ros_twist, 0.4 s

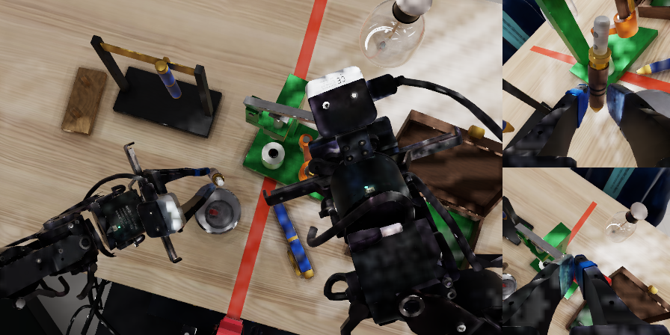R 315 -59 324, 72 27 -64, 51 -83 23, 0. L 260 74 102, 67 -68 -30, -73 -55 -40, 15. Camera 135 -21 818, 21 6 -98, 27 -96 0

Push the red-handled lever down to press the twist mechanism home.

right_twist: {linear: {x: 0.011, y: -0.013, z: -0.017}, angular: {x: -0.01, y: 0.02, z: 0.00}}
right_gripper: {position: 0.000}
left_twist: {linear: {x: 0.041, y: -0.046, z: 0.005}, angular: {x: -0.67, y: 0.14, z: 0.12}}
left_gripper: {position: 0.000}
